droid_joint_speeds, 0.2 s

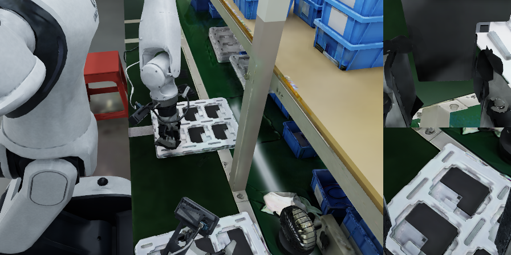R joints -147 -26 122 -98 -52 -39 -22, 317 -389 174, 67 64 -38, 69 -72 0, 81. L joints -19 -94 53 -103 118 -26 5, 284 -1 71, 7 -16 -99, 57 82 -9, 40. Camera 218 -654 726, 14 73 -67, 98 -19 0

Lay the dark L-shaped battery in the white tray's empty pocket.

[0.00, 0.00, 0.00, 0.00, 0.00, 0.00, 0.00, 0.33, -0.19, -0.08, 0.29, -0.10, 0.64, 0.42, 0.12, 1.00]
